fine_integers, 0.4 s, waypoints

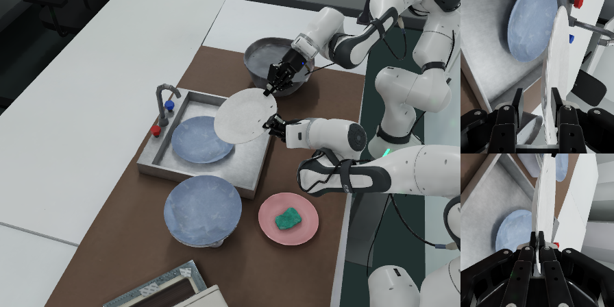R 477 -208 274, 46 68 -58, 49 35 80, 6. L 436 -70 252, 72 -42 -56, 63 4 78, 32. Camera 301 799 1192, 19 -60 -77, -96 -29 0
47704,-20791,27427,10328,24340,13410,580,43595,-6955,25222,16710,14102,3866,3200

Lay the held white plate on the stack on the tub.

47562,-20811,27244,10315,24380,13391,0,43997,-8031,25919,16640,13844,3403,3
